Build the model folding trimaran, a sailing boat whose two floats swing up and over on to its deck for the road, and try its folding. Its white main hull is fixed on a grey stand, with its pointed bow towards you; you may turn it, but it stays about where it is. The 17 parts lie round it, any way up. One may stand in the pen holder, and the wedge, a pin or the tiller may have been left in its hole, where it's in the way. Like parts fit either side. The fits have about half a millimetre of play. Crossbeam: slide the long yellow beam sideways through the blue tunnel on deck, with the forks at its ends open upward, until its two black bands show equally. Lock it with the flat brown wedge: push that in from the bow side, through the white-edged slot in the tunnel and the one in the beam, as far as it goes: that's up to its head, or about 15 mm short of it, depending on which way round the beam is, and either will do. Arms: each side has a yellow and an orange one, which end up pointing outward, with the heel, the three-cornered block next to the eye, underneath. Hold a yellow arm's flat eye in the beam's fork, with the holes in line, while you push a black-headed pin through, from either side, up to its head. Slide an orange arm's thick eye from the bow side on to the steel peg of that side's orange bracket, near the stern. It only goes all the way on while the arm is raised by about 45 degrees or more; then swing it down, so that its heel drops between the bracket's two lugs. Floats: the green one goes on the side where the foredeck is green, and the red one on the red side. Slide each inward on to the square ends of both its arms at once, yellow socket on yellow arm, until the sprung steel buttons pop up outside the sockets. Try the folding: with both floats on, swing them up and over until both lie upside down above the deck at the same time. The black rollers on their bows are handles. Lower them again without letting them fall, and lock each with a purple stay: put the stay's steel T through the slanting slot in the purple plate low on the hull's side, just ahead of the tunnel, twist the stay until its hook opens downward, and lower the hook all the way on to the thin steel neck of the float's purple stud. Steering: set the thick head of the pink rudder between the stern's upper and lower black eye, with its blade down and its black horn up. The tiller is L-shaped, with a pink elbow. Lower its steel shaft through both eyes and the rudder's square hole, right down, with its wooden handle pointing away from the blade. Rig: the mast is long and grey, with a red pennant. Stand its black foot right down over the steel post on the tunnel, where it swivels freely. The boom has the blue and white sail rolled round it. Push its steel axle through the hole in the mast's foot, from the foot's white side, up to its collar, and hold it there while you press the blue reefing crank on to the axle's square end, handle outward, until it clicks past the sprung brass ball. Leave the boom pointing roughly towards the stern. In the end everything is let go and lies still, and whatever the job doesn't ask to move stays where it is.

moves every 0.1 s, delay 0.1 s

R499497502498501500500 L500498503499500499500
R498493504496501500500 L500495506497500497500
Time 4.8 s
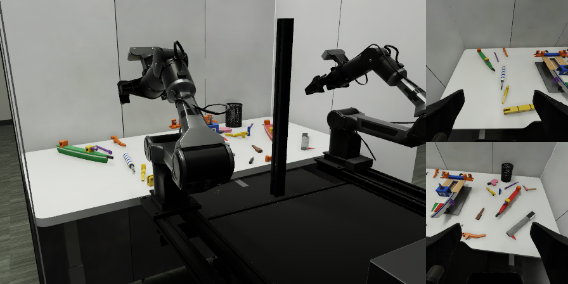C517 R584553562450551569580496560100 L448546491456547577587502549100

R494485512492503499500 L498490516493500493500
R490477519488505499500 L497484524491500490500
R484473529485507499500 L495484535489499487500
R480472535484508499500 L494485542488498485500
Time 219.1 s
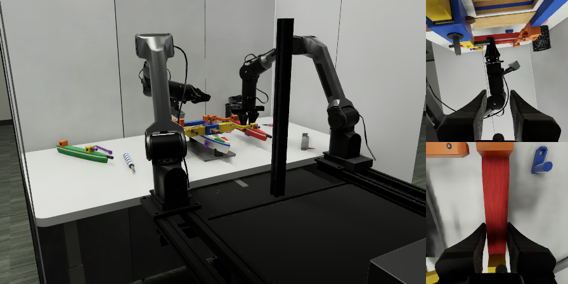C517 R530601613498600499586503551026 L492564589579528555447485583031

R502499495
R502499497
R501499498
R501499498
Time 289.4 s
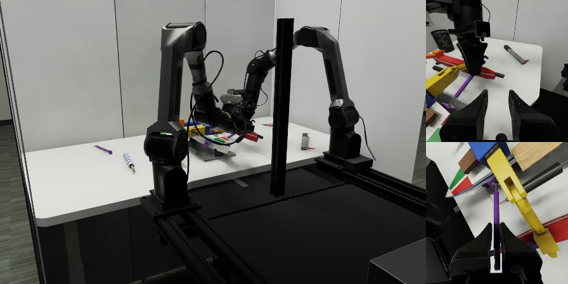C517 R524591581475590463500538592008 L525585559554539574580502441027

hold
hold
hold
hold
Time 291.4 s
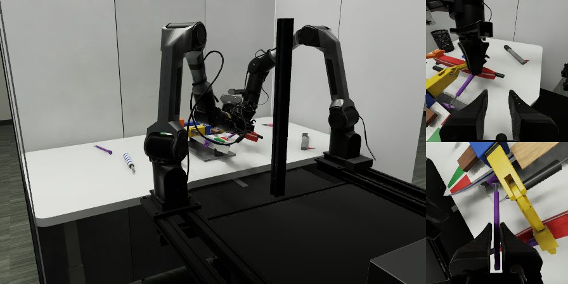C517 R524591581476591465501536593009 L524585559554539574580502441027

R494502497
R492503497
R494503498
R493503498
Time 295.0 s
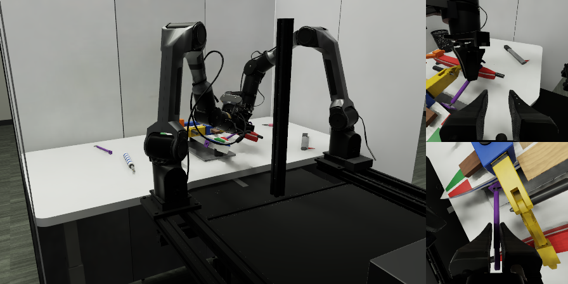C517 R521593580476592470491529595008 L524585559554539574580502441027

R501501504512486505492
R502500504512486505492
R502500505512486506492
R502501505512486506492
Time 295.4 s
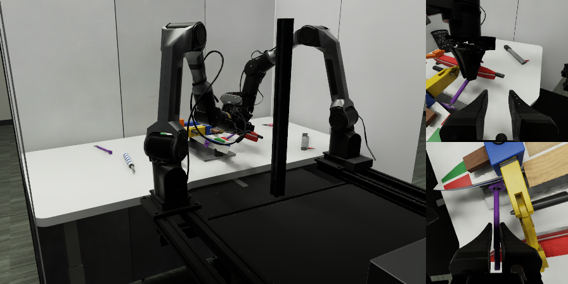C517 R520593581474594477474516595008 L524585559554539574580502441027

R503501506512486507492
R503501506512486507492
R503501507511486508492
R503502507511487508492
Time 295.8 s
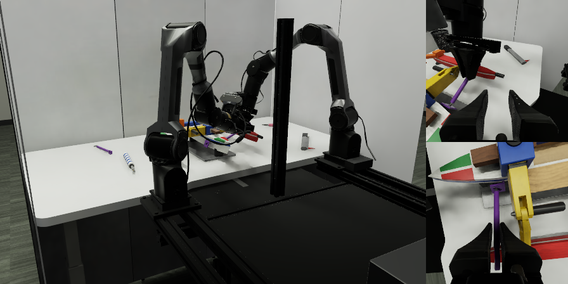C517 R520594583470594483460504591008 L524585559554539574580502441027

R503502507511488508492
R504502507510489508492
R504501507509491506492
R504501506507492505492
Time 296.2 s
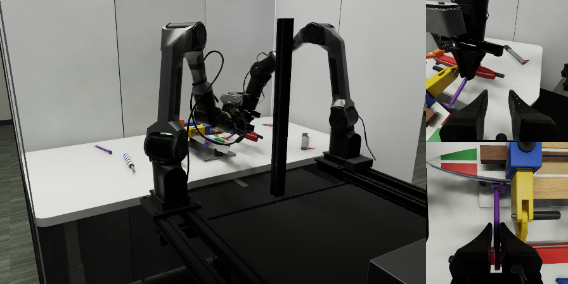C517 R520594584464592487448492585008 L524585559554539574580502441027

R504500504505495503492
R505500503503498502492
R505500502
R505500502
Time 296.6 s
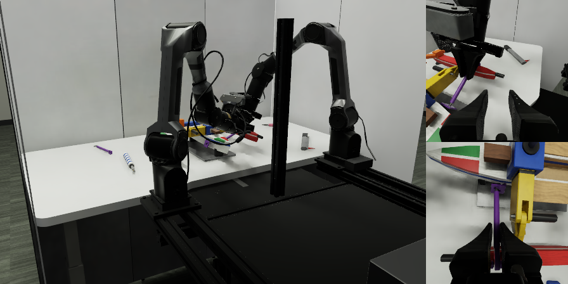C517 R520595585462592489445487582008 L524585559554539574580502441027

R505500502
R505500502
R505500502
R504500502
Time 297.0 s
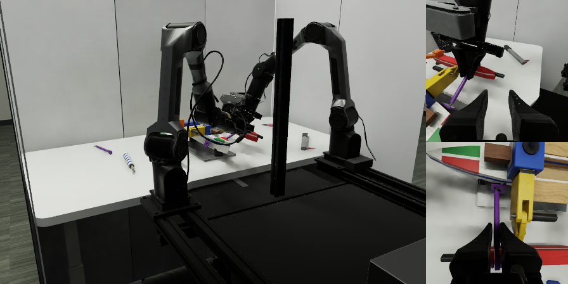C517 R520594585461592489445487582008 L524585559554539574580502441027

R503500502
R502501501
R502501501
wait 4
R502501501
R502501502500500501492
R501500502
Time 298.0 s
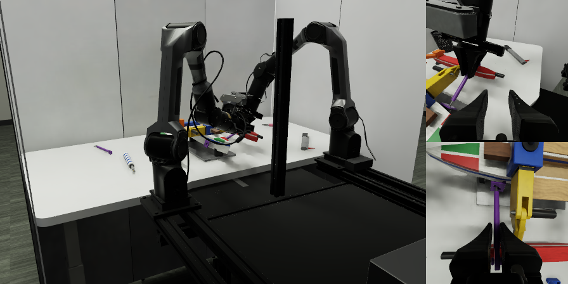C517 R521594585461591490445486583008 L524585559554539574580502441027

hold
hold
hold
R500501500
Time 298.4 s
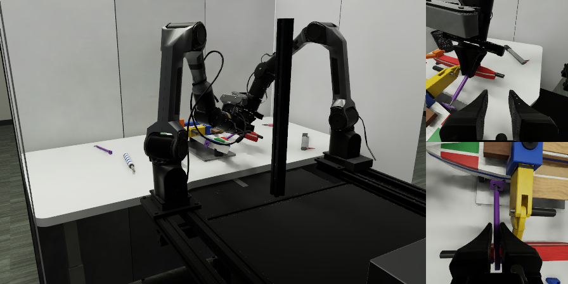C517 R521595586461591489445486582008 L524585559554539574580502441027

R500502500
R501503500
R501505501
R502506501498500503492
R502507500496499506492
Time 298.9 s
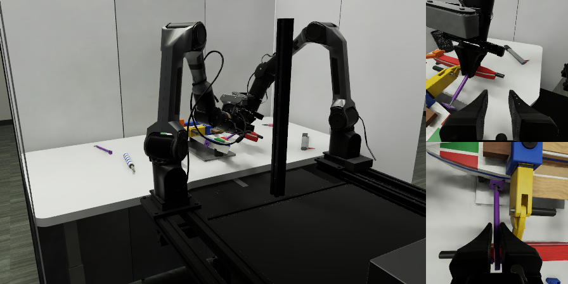C517 R521595586459591489446485583008 L524585559554539574580502441027

R502507500496499507492
R501506500496499506492
R500505501498500503492
R500503501
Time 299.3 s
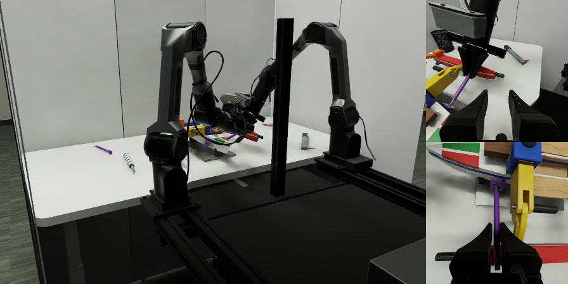C517 R521596586453587486446484583008 L524585559554539574580502441027

R500502501
R500502501
R500503501
R500503501
R500502501
R500502501
R500502501
R500502501
R500502501
R500502501
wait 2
R500501500499500500514 L497497507500498500500
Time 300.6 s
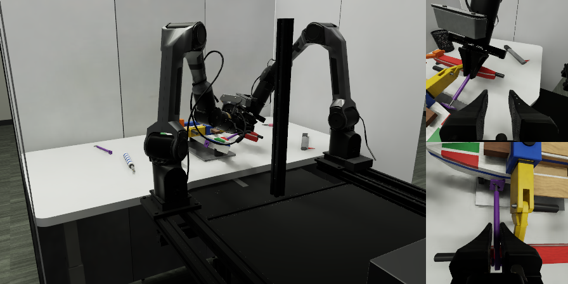C517 R522596586452587486446484583008 L524585559554539574580502441027

R500501500499500500508 L494494514500497500500
R500497499500500500505 L483483531500492500508
R499492498 L474474546500488501508
R499488497 L464465552500484500505
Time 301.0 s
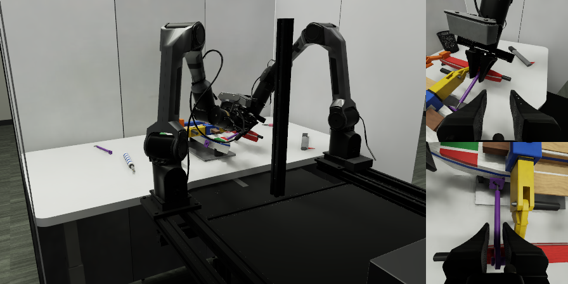C517 R522597586453587486447485583016 L520582567549539578584503446034

R499485497 L459459553500483500500
R499487496 L456461547499483499500
R498490497 L455464543498483499500
R497492497 L446472540495482499500
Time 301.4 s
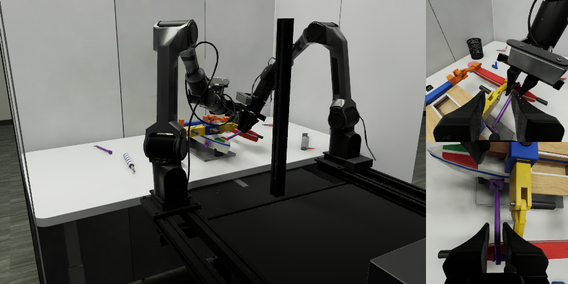C517 R522595586453587486448485584016 L506571584534539586592504462035

R497492498 L439478540493480499500
R497492498 L430487537490478499500
R497492498 L425496534487477499500
R497492498 L421510527483477498500
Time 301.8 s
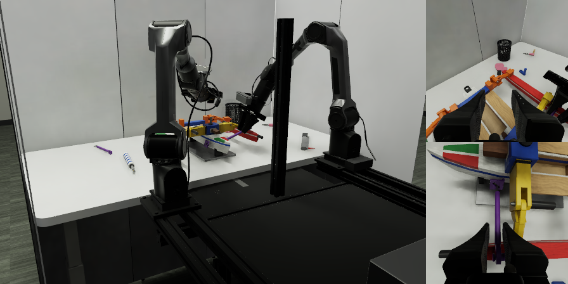C517 R522595586453587486448485584016 L480566598510548587599502487035

R497492498 L421518520481477498500
R498494498 L421524512480477497500
R499497498 L421527506479477496500
R499499498 L422530498479477495500
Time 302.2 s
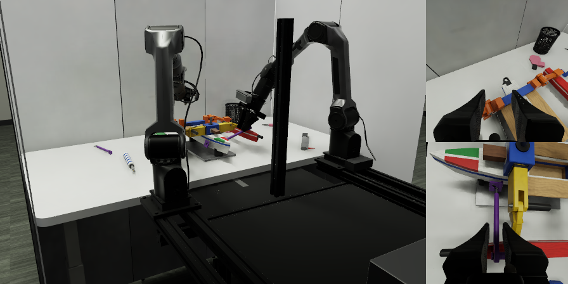C517 R522593586452587486447484584016 L456573602492563577600500510035

L423532492479478494500
L425533484479477493500
L426532479479477491500
L429530472479476490500
